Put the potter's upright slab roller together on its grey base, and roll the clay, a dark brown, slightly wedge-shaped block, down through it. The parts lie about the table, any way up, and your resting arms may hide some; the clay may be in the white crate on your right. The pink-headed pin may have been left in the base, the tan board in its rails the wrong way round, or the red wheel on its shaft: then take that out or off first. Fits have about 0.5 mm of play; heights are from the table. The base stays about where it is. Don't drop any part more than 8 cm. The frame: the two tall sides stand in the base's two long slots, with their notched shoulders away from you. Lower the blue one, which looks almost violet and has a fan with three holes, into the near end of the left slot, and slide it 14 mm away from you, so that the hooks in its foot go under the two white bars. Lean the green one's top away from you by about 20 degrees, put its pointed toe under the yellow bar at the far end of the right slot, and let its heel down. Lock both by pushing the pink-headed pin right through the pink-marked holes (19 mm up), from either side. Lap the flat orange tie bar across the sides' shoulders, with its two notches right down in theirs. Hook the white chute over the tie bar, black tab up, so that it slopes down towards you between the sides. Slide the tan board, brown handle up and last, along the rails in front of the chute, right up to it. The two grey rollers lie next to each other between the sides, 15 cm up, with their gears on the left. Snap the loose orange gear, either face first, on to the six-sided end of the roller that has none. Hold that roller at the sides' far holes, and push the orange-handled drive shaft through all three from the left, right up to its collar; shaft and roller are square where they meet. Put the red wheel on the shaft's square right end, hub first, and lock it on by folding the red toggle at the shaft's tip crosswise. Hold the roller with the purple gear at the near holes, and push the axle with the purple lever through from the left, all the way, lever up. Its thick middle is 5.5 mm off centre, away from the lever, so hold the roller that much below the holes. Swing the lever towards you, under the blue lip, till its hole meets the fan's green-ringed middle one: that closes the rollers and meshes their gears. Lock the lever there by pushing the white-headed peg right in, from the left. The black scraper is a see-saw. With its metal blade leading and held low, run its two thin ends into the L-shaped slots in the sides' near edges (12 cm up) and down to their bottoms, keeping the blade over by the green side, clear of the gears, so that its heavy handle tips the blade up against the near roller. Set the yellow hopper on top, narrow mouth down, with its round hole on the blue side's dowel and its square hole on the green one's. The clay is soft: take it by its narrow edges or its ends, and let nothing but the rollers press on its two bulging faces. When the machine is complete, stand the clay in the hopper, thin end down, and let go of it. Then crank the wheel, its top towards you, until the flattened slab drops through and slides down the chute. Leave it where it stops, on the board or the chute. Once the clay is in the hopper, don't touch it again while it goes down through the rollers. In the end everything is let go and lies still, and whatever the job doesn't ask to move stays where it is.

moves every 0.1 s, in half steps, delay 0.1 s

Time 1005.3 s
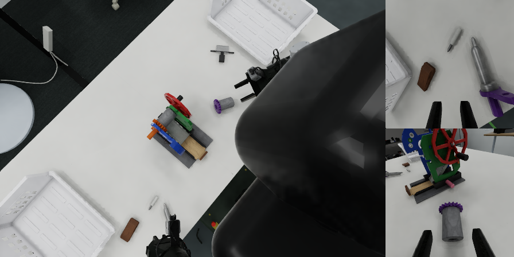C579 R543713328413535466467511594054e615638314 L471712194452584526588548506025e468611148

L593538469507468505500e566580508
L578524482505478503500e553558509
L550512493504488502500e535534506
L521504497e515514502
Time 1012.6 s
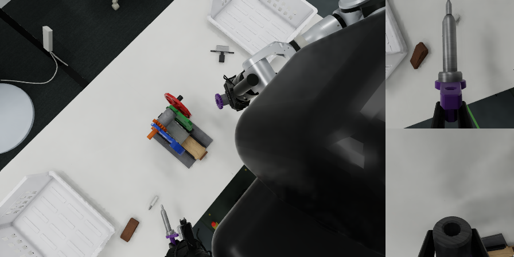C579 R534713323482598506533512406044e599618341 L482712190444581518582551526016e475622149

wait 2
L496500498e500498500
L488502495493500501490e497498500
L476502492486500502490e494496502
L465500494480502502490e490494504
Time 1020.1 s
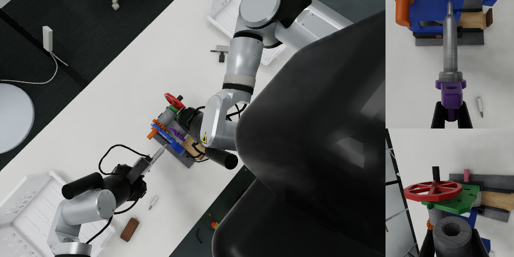C579 R493681291462587531566549443044e537607331 L453697249526592529575500434016e446606176

hold
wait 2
R496502498
R495504497
R495506497
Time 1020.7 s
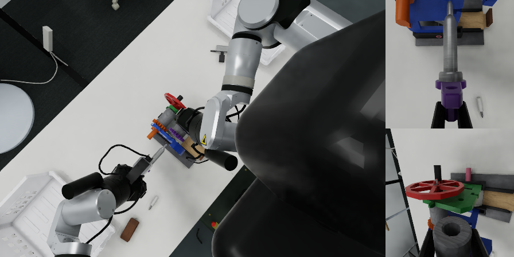C579 R492681291461586532566550444044e537606330 L453697249526592529575500434016e446606176

R496508496
R497506497
R499506496e493494495
R497508497e492494494
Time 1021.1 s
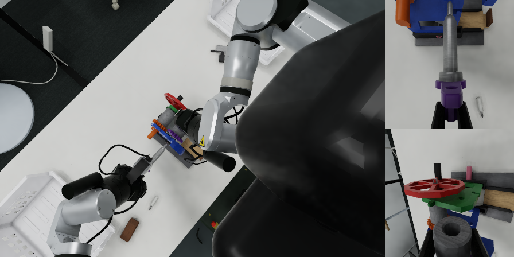C579 R491682291461586532566550444044e536607330 L453697249526592529575500434016e446606176

R496508498
R496508498
R497506497
R499506499
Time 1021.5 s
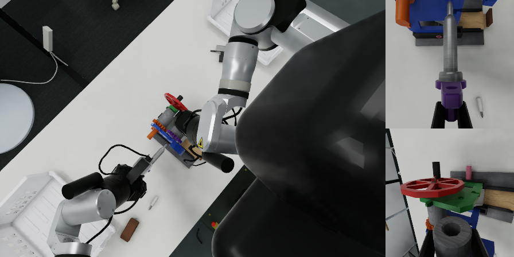C579 R490683290461586532566551444044e535606329 L453697249526592529575500434016e446606176

R499510499
R499510499
R500510500
R500508500
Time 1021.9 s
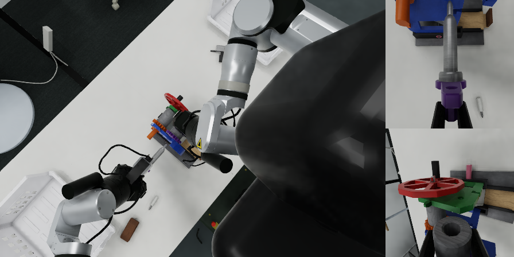C579 R489685290461586532565551444044e534607328 L453697249526592529575500434016e446606176

R500510500
R500510500
R501510499
R501510499
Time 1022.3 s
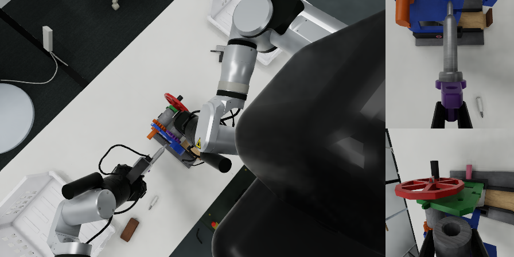C579 R489686291461586532565551444044e535608328 L453697249526592529575500434016e446606176

R501510499
R501506501
R503504500
hold
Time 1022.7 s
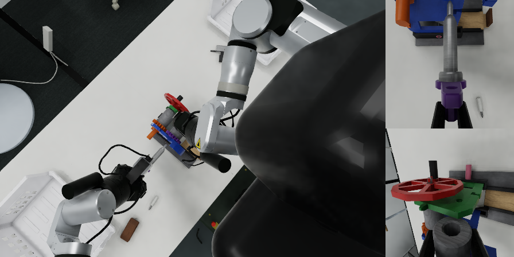C579 R489687290461586532566551444044e535608328 L453697249526592529575500434016e446606176

hold
R499512501
R497520503
R499520501
R499518501
R499518501
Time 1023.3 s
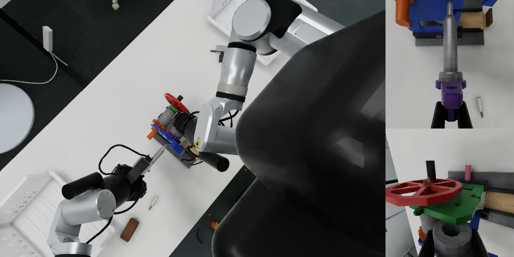C579 R489690291461586532566550444044e535610327 L453697249526592529575500434016e446606176

R499518501e513522499
R500516500e513524499
R500514500
R500512500
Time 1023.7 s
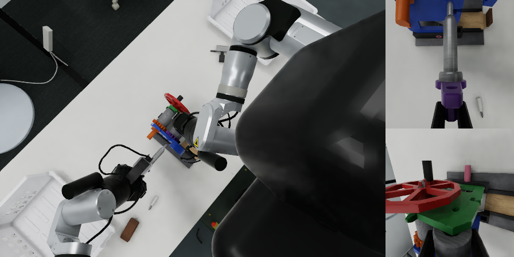C579 R488694292461586532566550444044e537613327 L453697249526592529575500434016e446606176

R499512501
R500512500
R500510500
R500508500
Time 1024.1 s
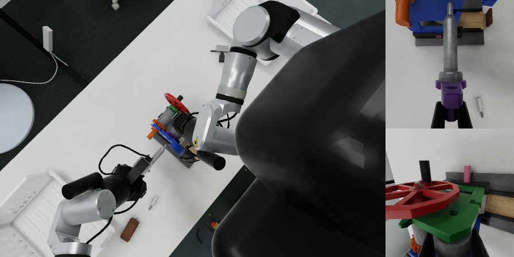C579 R488696292461586532566550444044e537614327 L453697249526592529575500434016e446606176

R500506500e511516501
R500508500e511518501
R500510500
R499510501
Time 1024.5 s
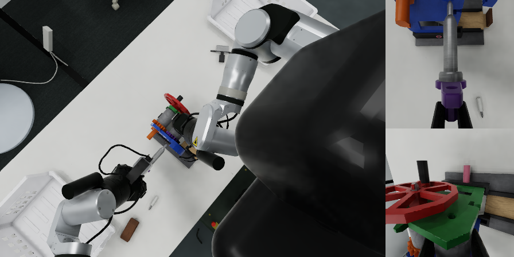C579 R488697292461586532566550444044e538617327 L453697249526592529575500434016e446606176

R499508501
R500510500
R500510500
R500510500
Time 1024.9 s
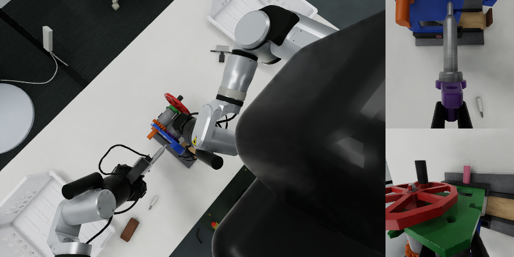C579 R487699292461586532566550444044e539617326 L453697249526592529575500434016e446606176

R500506500
Re508510501
Re508510501
hold
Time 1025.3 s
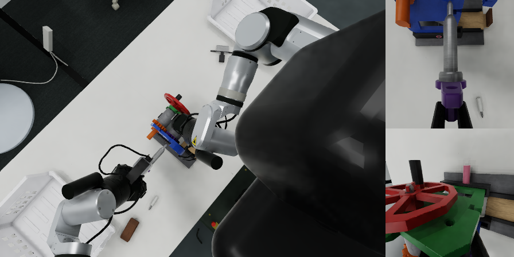C579 R487700292461586532566550444044e539618326 L453697249526592529575500434016e446606176

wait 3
L501500501
L504500504
L505500506
L507500507501500499490
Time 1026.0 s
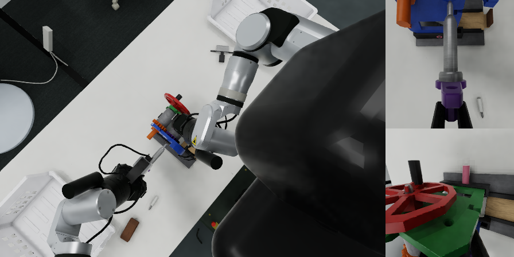C579 R487700292461586532566550444044e540619326 L453697250526592530575500434016e446606176

L505500506
L505500506
L505500506
L507500507
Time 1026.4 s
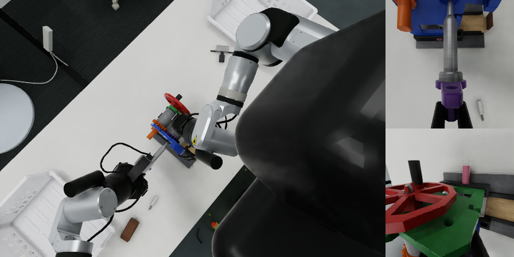C579 R487700292461586532566550444044e540619326 L454696251527592530576500435016e446607177

L508500506500498500490
L507500505
L507500505
L505500506
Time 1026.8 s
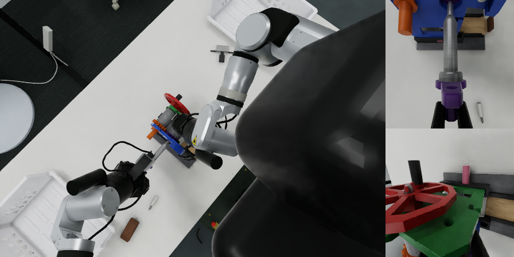C579 R487700292461586532566550444044e540619326 L455696252526592531576500435016e446607177

L507500507
L507500507
L507500505
L505500503
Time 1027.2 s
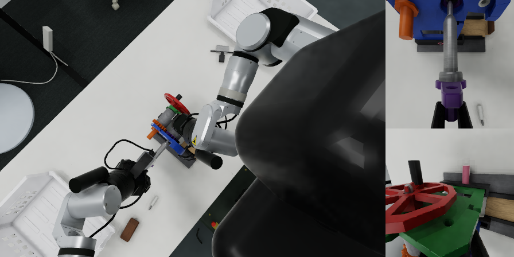C579 R487700292461586532566550444044e540619326 L456696254526591531576500435016e446608178

L507500505
L508500506
L508500506
L505500503
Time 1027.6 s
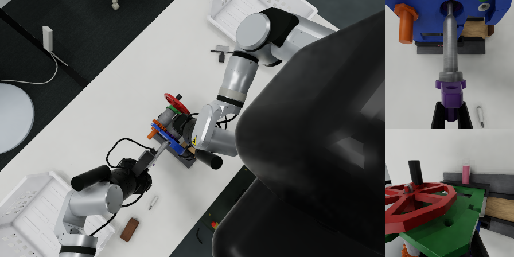C579 R487700292461586532566550444044e540619326 L457696255526591531576500435016e446608178

L507500505
L505500506
L507500507
L507500507
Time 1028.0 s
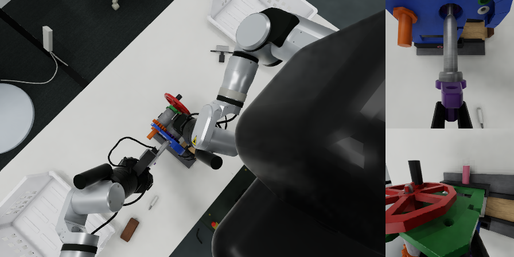C579 R487700292461586532566550444044e540619326 L457696255526592530576500435016e445609179

L507500507
L507500507
L507498507
L507498507
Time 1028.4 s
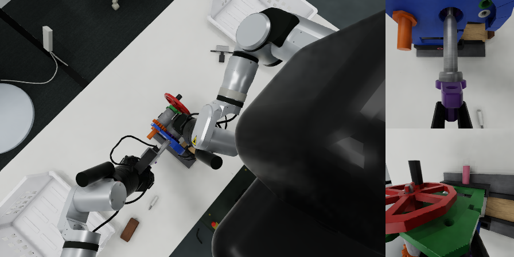C579 R487700292461586532566550444044e540619326 L458697256526592530576500435016e445609180

L507500507
L507500507
L507498507
L507498507
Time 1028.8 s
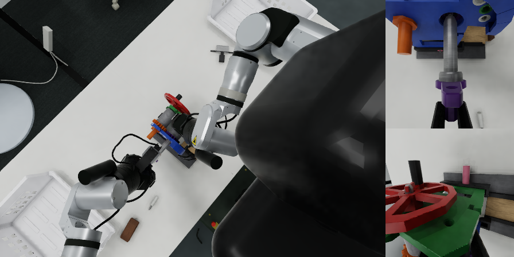C579 R487700292461586532566550444044e540619326 L459696258526592530576500435016e445610181

L508500509
L511500509
L500500500
L500500500500500500490
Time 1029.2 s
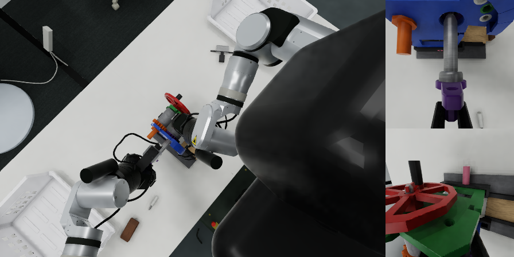C579 R487700293461586532566550444044e540619326 L459697258526592530576500435016e445610181

hold
hold
hold
hold
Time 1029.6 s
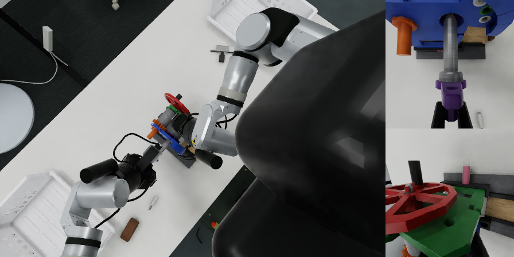C579 R487700292461586532566550444044e540619326 L460697258526592530576500436016e445610181

L503498503
L505496503
L505496503
L506498500
L503502500
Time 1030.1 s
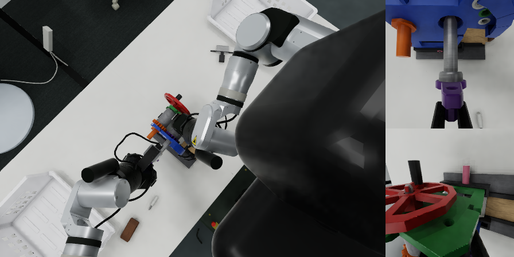C579 R487700292461586532566550444044e540619326 L460696258525592530576500436016e445610181

L503502500
L501502501
L501504501
L499502501
hold
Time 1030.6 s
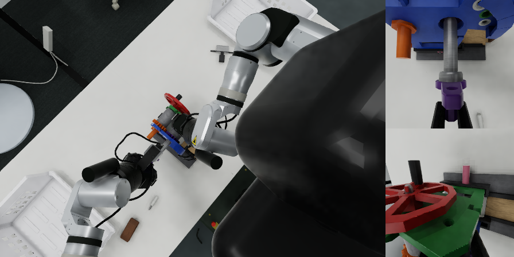C579 R487700292461586532566550444044e540619326 L460697259525592530576500435016e445610182

L499498501
L499496501
L500498500
L501500499
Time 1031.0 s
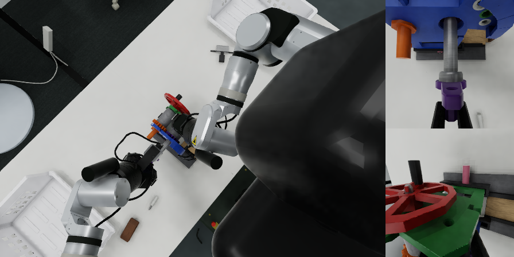C579 R487700292461586532566550444044e540619326 L460697259526592530576500435016e445610182

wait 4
L501500501
L504500504
L505500506
L507498507
L508498509
L508500509
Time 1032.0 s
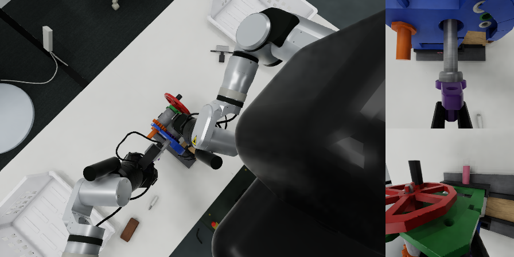C579 R487700292461586532566550444044e540619326 L461697259525592530577500436016e445611182

L507500507
L507500507
L508500509
L500500500
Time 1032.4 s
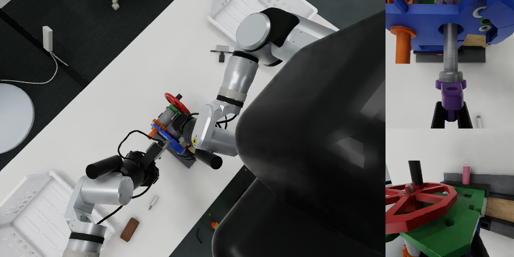C579 R487700293461586532566550444044e540619326 L462697260525592530577500436016e445611183

L500500500
hold
hold
hold
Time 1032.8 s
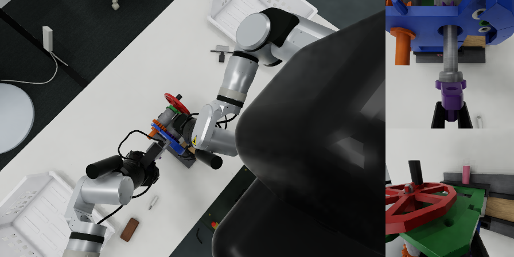C579 R487700292461586532566550444044e540619326 L462697260525592530576500435016e445611183

L503498503
L502494506
L504496504
L505498503
L504500504
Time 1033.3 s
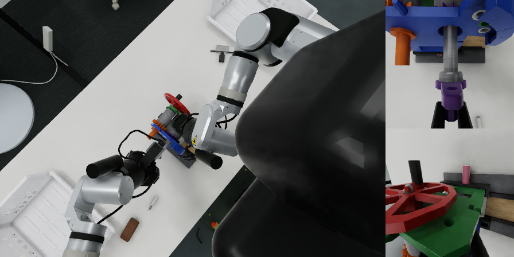C579 R487700292461586532566550444044e540619326 L462696260525592529577499436016e445611183

L503502503
L501504501
L499504501
L497502503
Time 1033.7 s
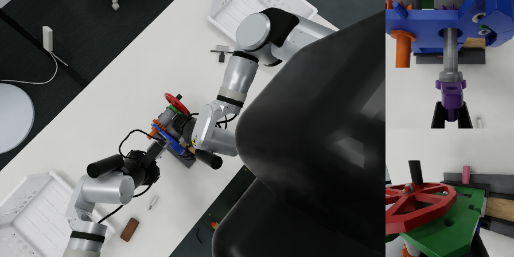C579 R487700292461586532566550444044e540619326 L462697261526592530576500436016e445611183

L497500503
L497498503
L497496503
L499498501
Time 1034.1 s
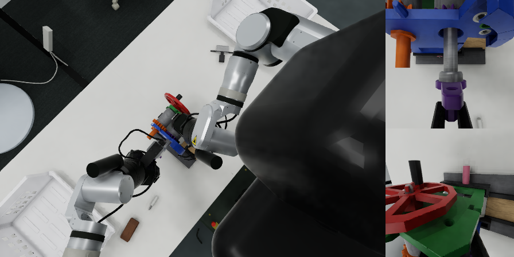C579 R487700292461586532566550444044e540619326 L462697261526592530576499435016e445612184

L500498500
hold
hold
hold
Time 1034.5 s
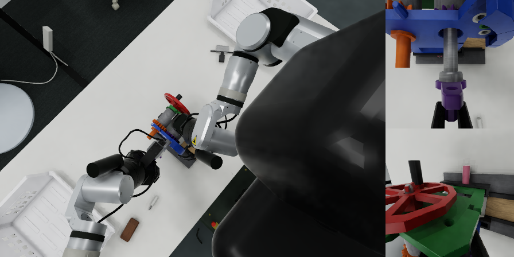C579 R487700292461586532566550444044e540619326 L462697261526592530576499436016e445612184

hold
L503500503
L505500506
L505500509
L505500509
L505500506
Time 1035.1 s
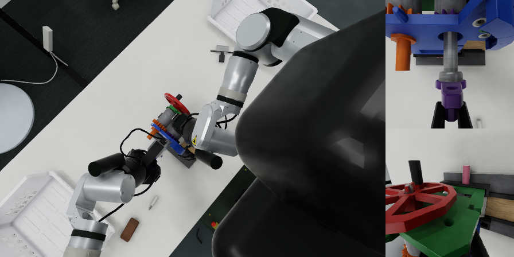C579 R487700292461586532566550444044e540619326 L463697262526592530577500436016e445612184

L505500506
L505500509
L505500509
L504500504
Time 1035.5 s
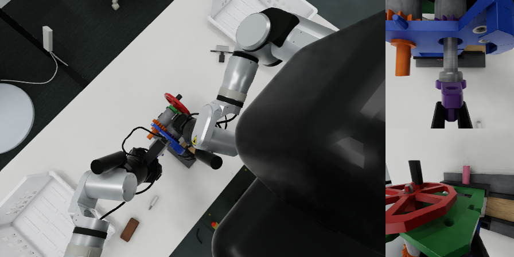C579 R487700292461586532566550444044e540619326 L464697263526592530577500436016e445613185

hold
hold
hold
R500502500500500500514
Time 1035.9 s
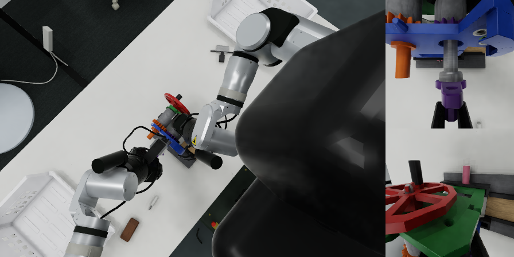C579 R487700292461586532566550444044e540619326 L464696263526592530577500436016e445613185

R500502500500500500509
R500500500500500500507
hold
hold
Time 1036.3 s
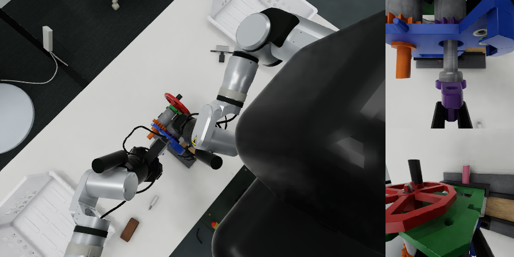C579 R487700292461586532566550444053e540619326 L464696263526592530576500436016e445613186

hold
R510478494
R519458486
R521446479
R520444480
R511466488
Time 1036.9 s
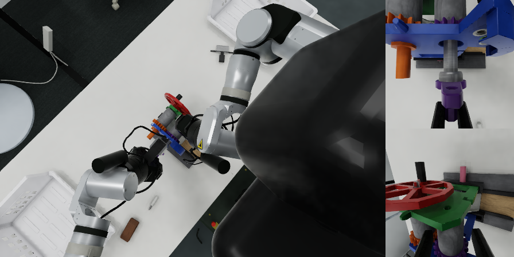C579 R492692289462587532566550444053e539617327 L464696263526592530576500436016e445613186

R500488494
hold
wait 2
R519496510499500501500e525508516
R555490526494500502500e573522543
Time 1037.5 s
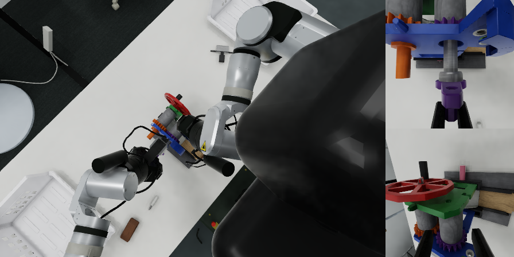C579 R493689288461586532566551444053e540616328 L464696263526592530576500436016e445613186

R569492532494500502500e588524548
R544500522e552514526
R515502508
hold
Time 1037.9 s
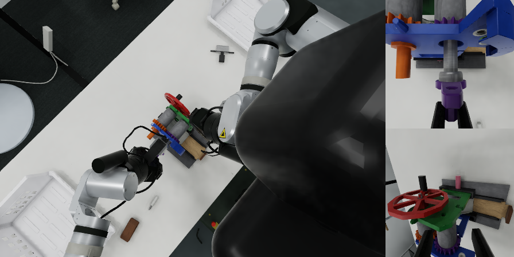C579 R502687293459586530565550443053e552620334 L464696263526592530576500436016e445613186

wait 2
R507508505e513508502
R527526516499502499500e545524508
R558548526e583540512
R583562533500504497500e613546509
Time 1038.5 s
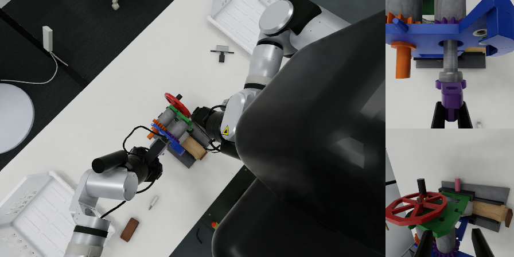C579 R504690295458586529565551443053e557622335 L464696263526592530576500436016e445613186

R600562531503504495500e620540503
R598552526503502492500e606526499
R571534514502500493500e572512497
R534516505e533504498
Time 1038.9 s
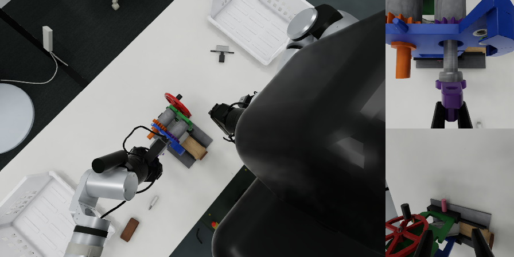C579 R521700301460586532565551444053e576629336 L464696263526592530576500436016e445613186

R510506499
hold
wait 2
L503500503
L502500506
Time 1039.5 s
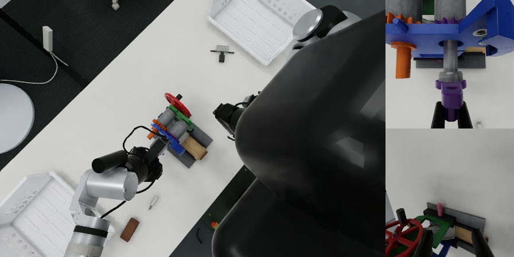C579 R523701301461586532566550444053e580630336 L464696264525592530577500436016e445613186

L504500507
L505500506499502501490
L504500504
L504500504
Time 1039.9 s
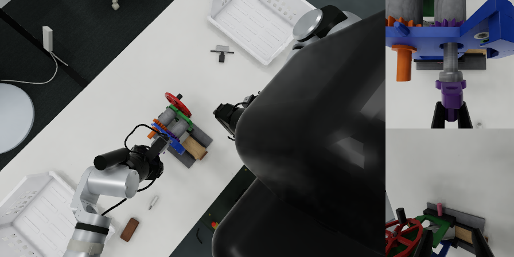C579 R523701301461586532566550444053e580630336 L465696265525592529576500435016e445613187

L507502505
L508502506
L507502505
L505500503
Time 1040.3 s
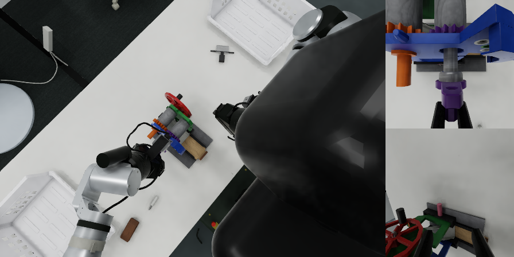C579 R523702301461586532566550444053e580630336 L466696266525592529576500435016e445614188

L505500503
L505502506
L505502506
L507500505
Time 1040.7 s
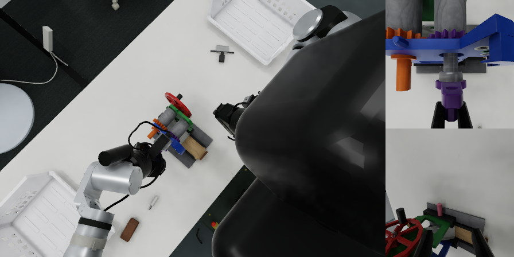C579 R523702301461586532566550444053e580630336 L467696267525592529576500435016e446614189

L505500503
L505502503
L507502505
L507500505
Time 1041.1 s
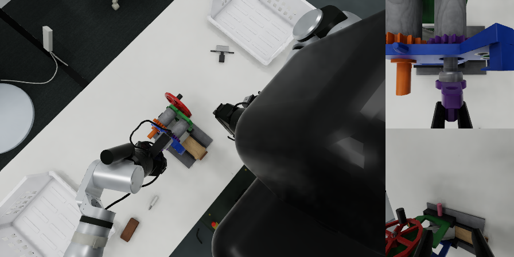C579 R523702301461586532566550444053e580630336 L468696268525592529576500435016e446615190

L507500505
L504500504
L505502506
L505502506
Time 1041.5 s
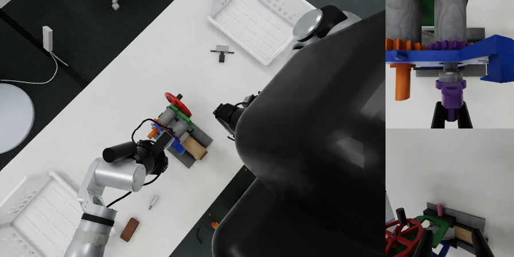C579 R523702301461586532566550444053e580630336 L469696269525592529576500435016e446615191

L507500505
L507500505
L505500503
L507502505
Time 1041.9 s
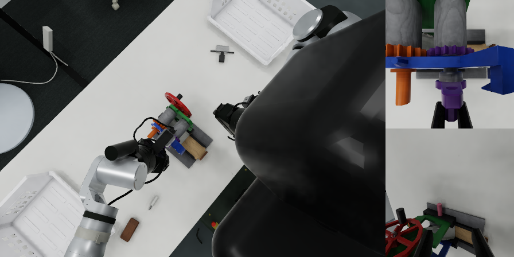C579 R523702301461586532566550444053e580630336 L470696270525592529576500435016e446616192

L505502506
L507500507
L507500507
L504500504
